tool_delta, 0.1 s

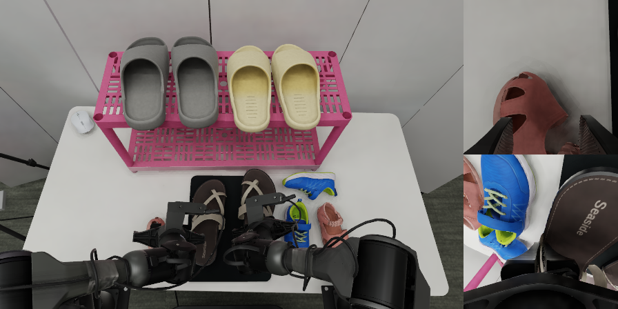R 112 780 205, 32 81 49, -92 39 -3, 4. L -156 751 176, -29 84 46, 95 32 3, 41. Camera 866, 1 89 46, 100 -1 0

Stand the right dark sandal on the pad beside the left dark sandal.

R501508503502498495496 L510503491496506500499
